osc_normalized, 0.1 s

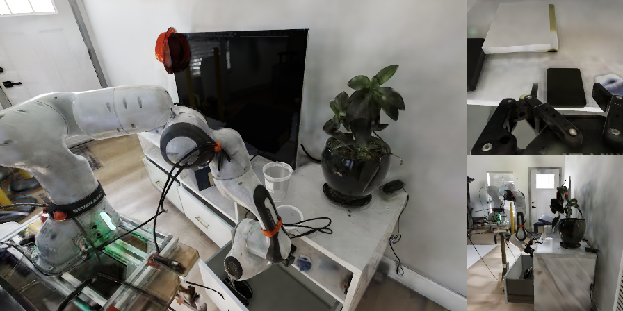R 391 -459 336, 79 -22 -57, -26 -97 0, 77. Camera -203 -629 1168, 73 45 -52, 48 -88 -9

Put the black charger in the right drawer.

[0.013, -0.005, -0.012, 0.000, 0.000, 0.000, -0.73]
